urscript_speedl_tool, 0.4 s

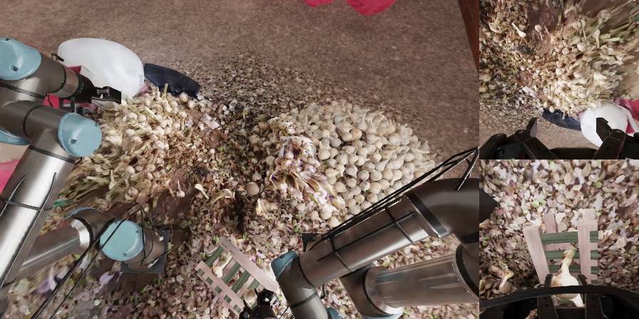R 39 887 -11, -20 89 41, -76 13 -64, 43. L -422 551 529, 0 87 50, -100 0 1, 87. Camera 1130, 0 87 50, 100 0 0

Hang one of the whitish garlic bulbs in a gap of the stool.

speedl(in_tool([0.010, 0.006, 0.035, 0.00, 0.00, 0.00]), a=5) # right
rq_move(246) # right
speedl(in_tool([0.000, 0.000, 0.000, 0.00, 0.00, 0.00]), a=5) # left
rq_move(0) # left
